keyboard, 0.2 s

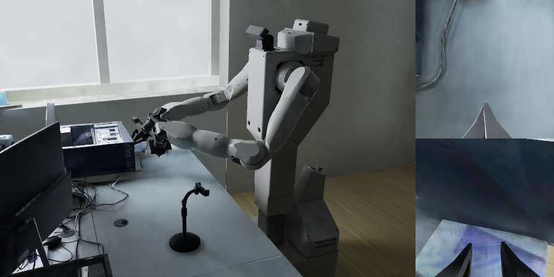R -413 802 2147, -66 60 -45, -56 -1 83, 29. L -244 778 1896, -18 82 55, 95 0 31, 0. Base. Head 0 50. Camera 869, 0 34 94, 100 0 0

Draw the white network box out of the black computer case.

R> d1 f15 s5
